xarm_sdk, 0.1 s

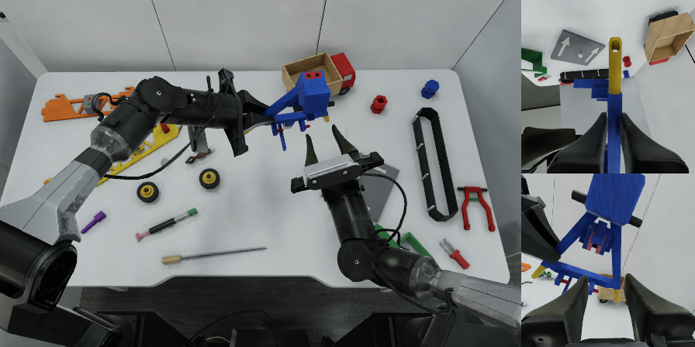R 318 -98 283, 97 22 -7, 23 -93 28, 39. L 370 3 271, 28 -76 -58, 96 20 20, 14. Camera 2 -3 847, 40 2 -92, 1 -100 -2
right.set_servo_cartesian([318.4, -97.7, 283.1, 103.5, -73.2, 89.5])
right.set_gripper_position(329)
left.set_servo_cartesian([369.9, 3.2, 271.2, 161.3, 52.2, 87.1])
left.set_gripper_position(119)

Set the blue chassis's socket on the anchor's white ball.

right.set_servo_cartesian([327.5, -102.3, 282.6, 101.3, -72.2, 89.1])
right.set_gripper_position(325)
left.set_servo_cartesian([369.5, 3.5, 272.9, 161.1, 52.3, 86.8])
left.set_gripper_position(0)
